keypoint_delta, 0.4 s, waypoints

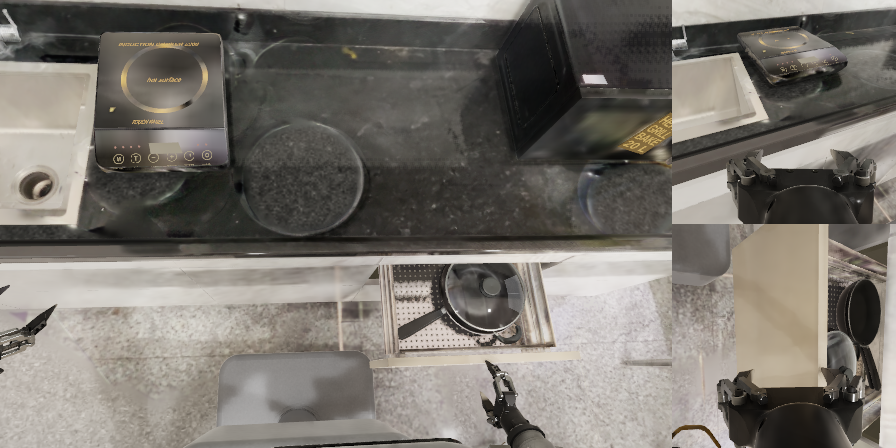R 444 1031 -8, -3 79 62, -3 -62 79, 88. L -445 753 121, 29 61 74, 94 -3 -34, 88. Camera 846, 8 94 33, 100 -9 0

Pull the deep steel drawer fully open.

R501508464501503487502512494
